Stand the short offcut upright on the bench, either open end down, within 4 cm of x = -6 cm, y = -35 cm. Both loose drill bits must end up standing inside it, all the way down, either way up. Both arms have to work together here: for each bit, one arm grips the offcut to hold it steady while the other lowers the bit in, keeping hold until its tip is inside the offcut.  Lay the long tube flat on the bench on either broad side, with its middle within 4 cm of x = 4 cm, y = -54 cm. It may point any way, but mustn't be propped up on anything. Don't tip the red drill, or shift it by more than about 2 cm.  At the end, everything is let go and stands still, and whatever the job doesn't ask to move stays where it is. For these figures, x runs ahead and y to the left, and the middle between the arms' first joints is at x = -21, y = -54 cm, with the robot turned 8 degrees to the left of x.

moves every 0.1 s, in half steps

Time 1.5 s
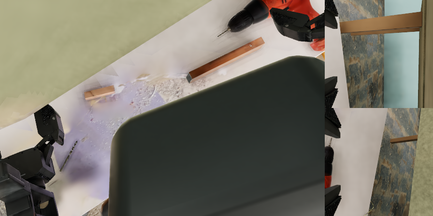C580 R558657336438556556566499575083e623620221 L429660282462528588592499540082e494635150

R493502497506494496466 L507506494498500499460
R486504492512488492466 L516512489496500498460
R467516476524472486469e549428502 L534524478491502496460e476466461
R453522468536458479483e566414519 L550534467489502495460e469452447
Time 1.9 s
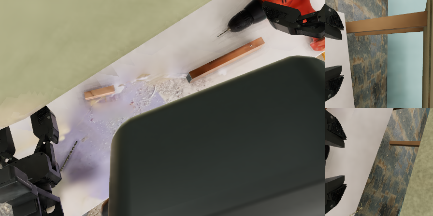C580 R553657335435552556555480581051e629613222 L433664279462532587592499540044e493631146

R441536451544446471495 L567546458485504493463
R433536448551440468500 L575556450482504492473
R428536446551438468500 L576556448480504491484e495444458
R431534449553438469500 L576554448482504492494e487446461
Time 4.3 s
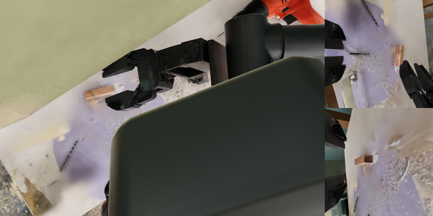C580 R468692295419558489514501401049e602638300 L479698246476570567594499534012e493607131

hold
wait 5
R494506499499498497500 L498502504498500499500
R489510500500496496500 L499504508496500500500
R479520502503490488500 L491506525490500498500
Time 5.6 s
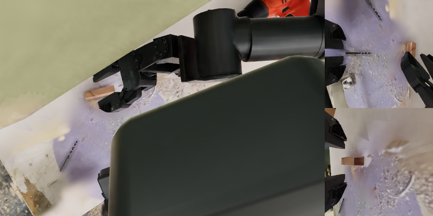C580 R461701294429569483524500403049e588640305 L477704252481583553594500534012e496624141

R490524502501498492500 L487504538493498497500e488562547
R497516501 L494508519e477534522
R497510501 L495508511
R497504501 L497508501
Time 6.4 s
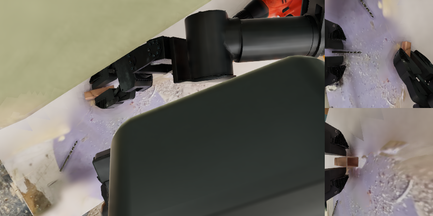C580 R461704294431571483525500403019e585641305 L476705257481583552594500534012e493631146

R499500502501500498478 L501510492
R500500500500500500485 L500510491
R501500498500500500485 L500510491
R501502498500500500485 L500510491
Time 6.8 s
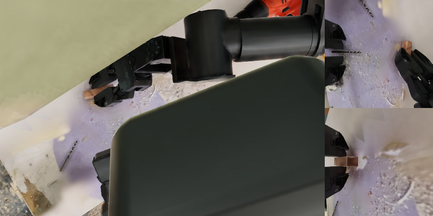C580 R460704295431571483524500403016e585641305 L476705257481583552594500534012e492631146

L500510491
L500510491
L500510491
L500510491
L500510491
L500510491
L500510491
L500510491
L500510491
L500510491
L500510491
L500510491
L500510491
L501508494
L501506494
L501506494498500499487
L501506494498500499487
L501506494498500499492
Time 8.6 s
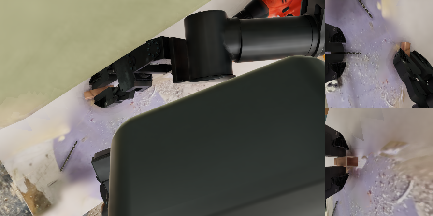C580 R460704294431571483524500403017e585641305 L476704257481583552594500535003e492631146

L505508494
L505508494
L505508494
R501494498497502501490 L504504491499504502497
R502486496494502504490 L503502488503506503497
R501470487484506506490 L501488487511512509497e445460458
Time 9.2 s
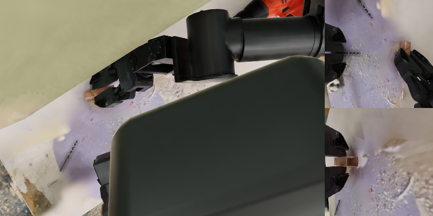C580 R461702294430569481523497403017e586641304 L475704257480581555595501532003e489629143

R500460480475512506490 L499474487518518514497e427444448
R502460472461522500490 L500464485519526522498
R507464466449528492490 L501460483517532525497
R505470459437536485490 L500460480509538535498
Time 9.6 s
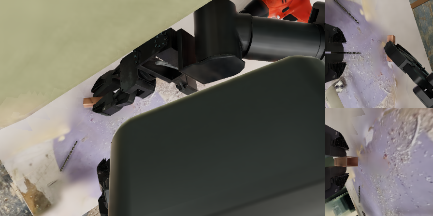C580 R462696288428565474510472405017e588644300 L474697255479571568598512518003e474618135

R508480458427540476490 L496462479501540542497
R511488457423542472490 L497458483496542549497
R513492462423542472490 L496458485492546551497
R513494457425544471490e475526419 L497458488492546551498
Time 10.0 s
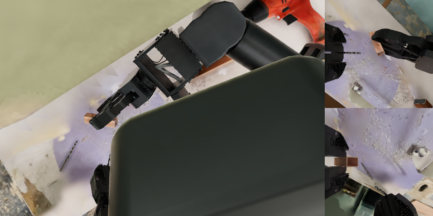C580 R464692276431559459472425440016e579653280 L472688250476564573585550484003e454612136

R512498459427546467490e496516430 L494456489491546553497
R510504454432548456490 L498458486491546553498
R507508446437546450490 L497458488492546551497
R503504440443546446490e511504417 L498462486490546552497
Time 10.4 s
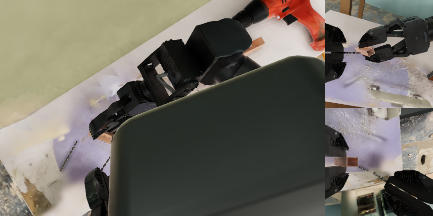C580 R466693267435561455434425493016e578655264 L469680248476560577550575457003e441610142

R501502439447546441490e507498422 L496462485491546553498e472480509
R501496435450544440490 L498468486492548558498e473474506
R496490435449544442490 L498478484493550560497
R498492442452542446490e492500488 L498488490494552563497
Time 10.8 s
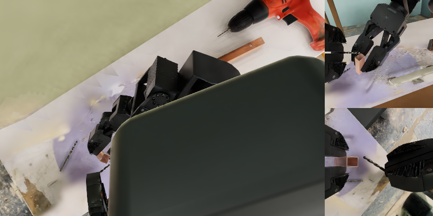C580 R467694256449570450415466540016e577655251 L468674245480555581499583444003e434605145

R497494444455540449490e487502514 L498494495494554567498
R497498453467528461490 L496494500496556568498
R495502463478518475490 L496496500498556569498
R495508478490510489490e496502523 L495496502497556571498
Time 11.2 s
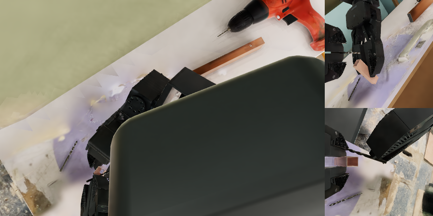C580 R467695248457571444420498559016e574655252 L468673245486550586447569451003e426600149

R496510485e508504532 L495498502497556571498
R500508496 L494494504498556569498
R497502497 L493496501496556568498
Re504502535 L495494502496550562498
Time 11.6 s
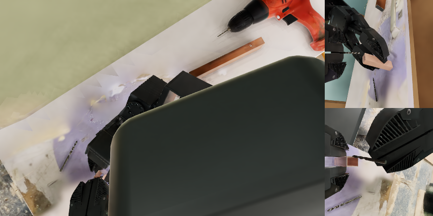C580 R467697245457570443420500561016e576655256 L467673244498549587404525484003e416588159

Re506502546 L496492505500544555498
R496496505 L498492505501530538498
R495494502 L498494505501518522498
R495496502e500500524 L501496503500508509498
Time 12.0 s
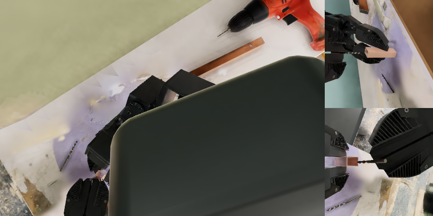C580 R467697246457570444420500560016e577655261 L467672244503550587400501503003e412582164

Re501500527
hold
hold
hold
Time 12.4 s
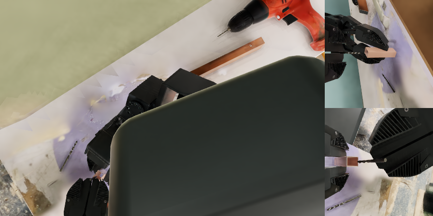C580 R467697246457571444420499560016e577655263 L467672245504550587400501504003e412581165

hold
hold
hold
hold
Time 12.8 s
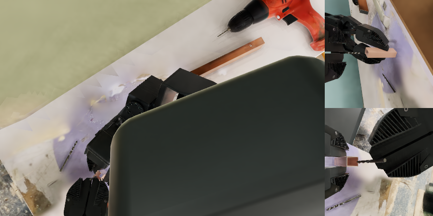C580 R466697246457571444420499560016e577655265 L467672245504550587400501504003e412582164

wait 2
R500502500 L500502500
R500504500 L500504500
R500508500e503498528 L502508501
R502512501e503498537 L502514501
R503512503 L500518500
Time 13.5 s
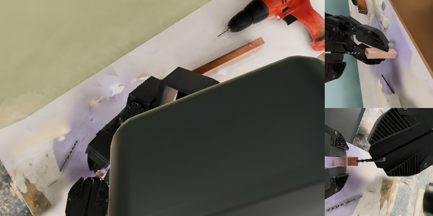C580 R466698246456570444420499561017e578655268 L467673245504550587400501504003e413583163

R501508498 L500520500
R501504498 L500522500
Re498496528 L500522500
Re499496532 L498526499
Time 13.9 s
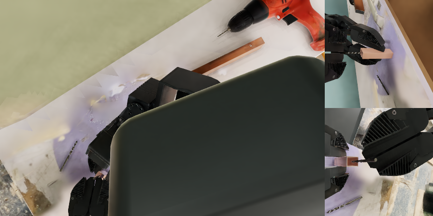C580 R467699246457570444421500561017e578655271 L468677245504550587400501504003e414587161

L497528501
L497530501
L499532502
Re498496528 L499524502
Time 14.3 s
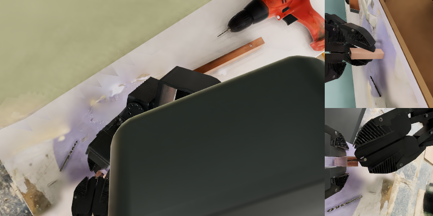C580 R467699245457570444420499561017e578655272 L468683245504550587400501504003e417591158

Re499494532 L497516501
R500500504 L498508499
L498504499
hold
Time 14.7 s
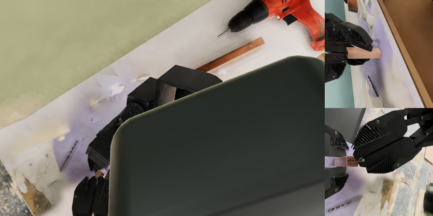C580 R467699246457571444420499560017e578654275 L467684245503550587400500504003e417592157

hold
hold
hold
hold
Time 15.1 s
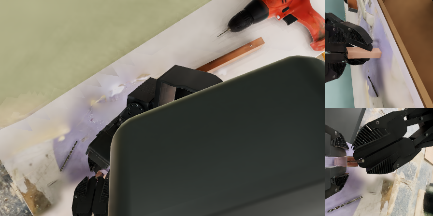C580 R467699246457571444420499560017e578654276 L467684245504550587400501504003e417592157

hold
hold
L500500500500500500514
L500500500500500500513
L500500500500500500511
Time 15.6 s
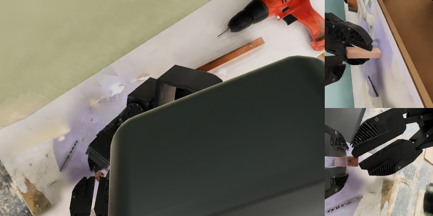C580 R467699246457571444420499560017e578654276 L467684245504550587400501504010e417592157

L500500500500500500505
hold
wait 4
L501498498
L501490494
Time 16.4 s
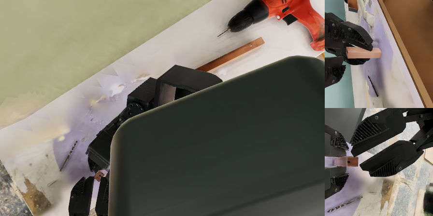C580 R467699246457571444420499560017e578654276 L467684245503550587400500504015e417592157

L501482487
L500478480500494489500
L496476479501490478500
L491488481503478460500
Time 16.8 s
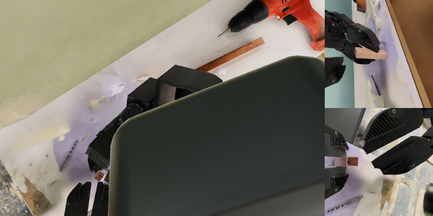C580 R467699246457571444420499560017e578654276 L466679242504548588401512498015e416590158

L488496484503470444500
L484506486505460430500
L480512491507456422500
L478514490506452419500
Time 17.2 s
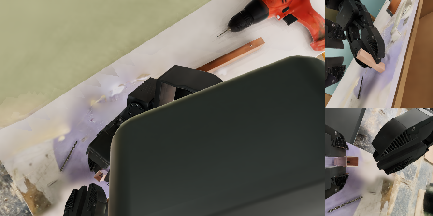C580 R467699246457571444420499560017e578654276 L463680241502541591424560474015e421595154

L477514492504452418500
L485510495504456423500
L490504498504472451500
L493506497504474451500
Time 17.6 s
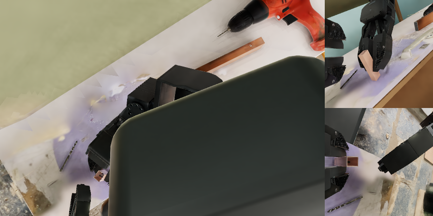C580 R467699246457571444420499560017e578654276 L459682240496538592467587463015e422596152

L493504497502480461500
L488502501503474453500
L492500503504478462500
L485502504505470450500
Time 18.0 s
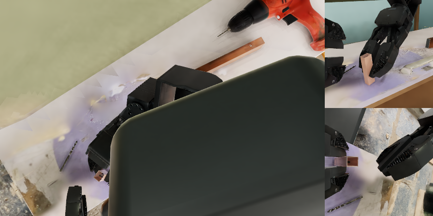C580 R467699246457571444420499560017e578654276 L458683239492538592503592462015e420594154

L482506501508460429500
L477506503510454419500
L473504506510454419500
L473508501507454420500
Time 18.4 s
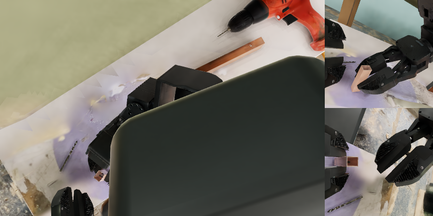C580 R467699246457571444420499560017e578654276 L454684239485540591563574478015e416590158

L471510500505460425500
L471514500502464426500
L467522505490482439500
L465528509480502452500
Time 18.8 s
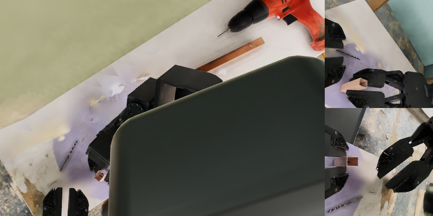C580 R467699246457571444420499560017e578654276 L450688239487548586593537493015e415588160

L457532513470524465500
L453538516465538471500
L452532520468540479500e474446563
L458526521472536483500e482468549
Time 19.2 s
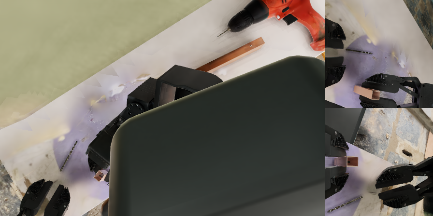C580 R467699246457571444420499560017e578654276 L442696242522569569593507463015e409575171

L476520514481526489500
L481514509487514494500
L492506503495506496500
L497500503
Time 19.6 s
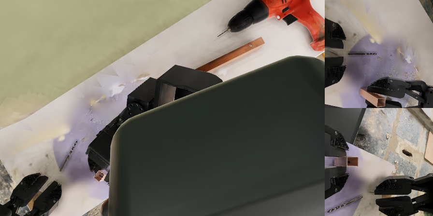C580 R467699246457571444420499560017e578654276 L438699243531573561589500454015e408574174

hold
L503500497
L503500497
L503500497
hold
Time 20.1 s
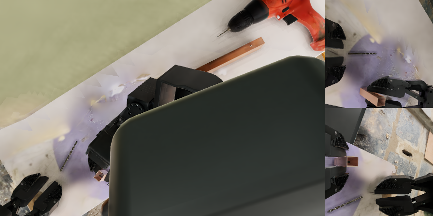C580 R467699246457571444420499560017e578654276 L439699243532572561589500454015e408574174

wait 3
L503502503497500501500
L504504506495500502500
L509508519491500505500
L512512527488500508500
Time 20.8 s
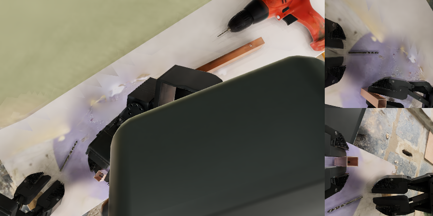C580 R467699246457571444420499560017e578654276 L440701244530577557589500454015e407574175

L518510534485500509500
L517512536485498509500
L515510531490498507500
L512510523494500504500
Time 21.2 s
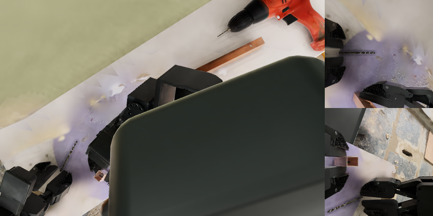C580 R467699246457571444420499560017e578654276 L442704249525583549589500454015e407578175

L507510514
L505506509
L501506503
L497504501
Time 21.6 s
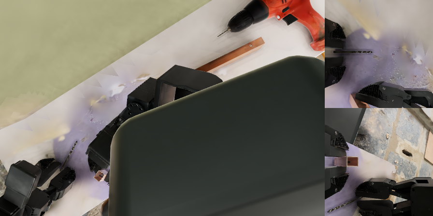C580 R467699246457571444420499560017e578654276 L444705251525584549589500454015e408581174

L496504498
L495504496
L495504496
L495504496
L495504496
L495504496
L497504497
L497504497
L497504497
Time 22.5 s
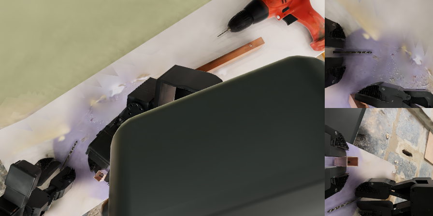C580 R467699246457571444420499560017e578654276 L444705251525583549589500454016e408581174

L497504497
L495504496
L495504496
L495504496
L497504497497498501484
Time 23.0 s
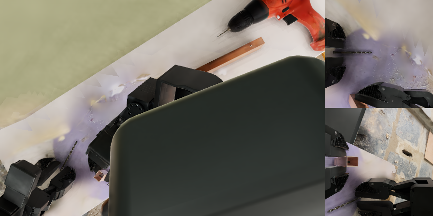C580 R467699246457571444420499560017e578654276 L444705252525583549589500454013e408581174

L497504497497498501484
L495504496499500502489
L498500490
L498500490
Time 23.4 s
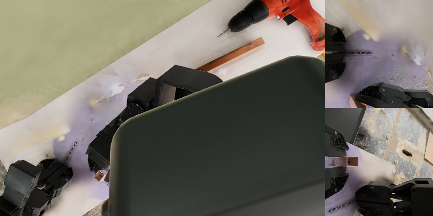C580 R467699246457571444420499560017e578654276 L443704251525584549589500454003e408581174

L501500494
L502496496503500499497
L502492496505500498497
L499480497514504498497
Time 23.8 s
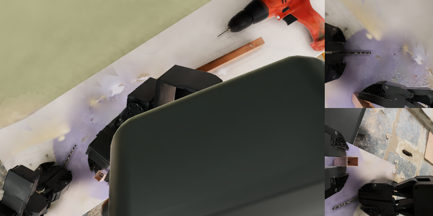C580 R467699246457571444420499560017e578654276 L443704250525583550589500455003e408580174

L499468502523506497497
L498464495527508499497
L499462493528510502497
L501460492527518508497
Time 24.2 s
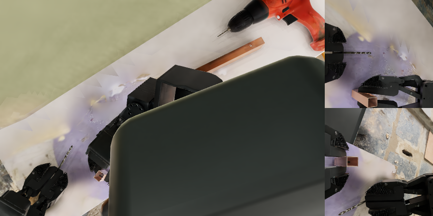C580 R467699246457571444420499560017e578654276 L442697249529572564585511449003e408575175

L507458494526524516497
L512458497524530524497
L517458497523534528497
L521456498524536530497
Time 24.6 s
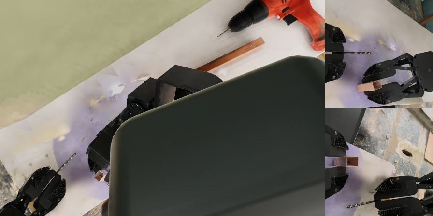C580 R467699246457571444420499560017e578654276 L444690247530566569568536436004e407569178

L521456498523536532497
L521456496521536531497
L521456496522536530497
L521458496523536532497
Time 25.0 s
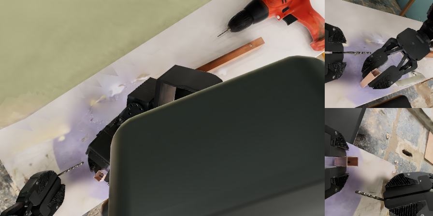C580 R467699246457571444420499560017e578654276 L446683246533563570543557430004e407561182

L521458496523534532497
L523456497522534530497
L522458495521536531497
L522458495523536532497
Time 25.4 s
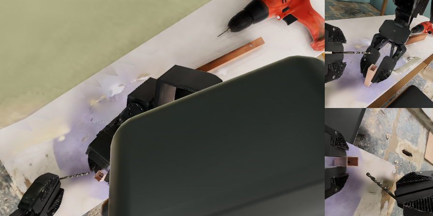C580 R467699246457571444420499560017e578654276 L449674244536560572504576435003e410552187

L522458495521534531497
L522462495520534533497
L523466497521534536497
L529476500521532540497
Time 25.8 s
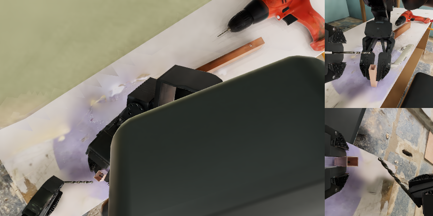C580 R467699246457571444420499560017e578654276 L452668243538559572467581451003e412547189

L530484501522532545497
L534490502521530547497
L534496502523528547497e485540480
L536498503523528547497e483552468
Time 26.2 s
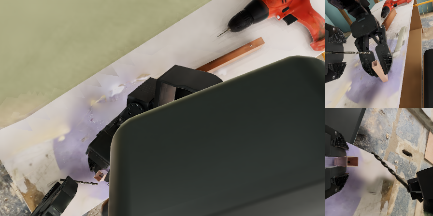C580 R467699246457571444420499560017e578654276 L457666244532560573431567475003e410551187

L531498503522528549497
L531498503522530549497
L531498505522530549497
L527498508524530550497
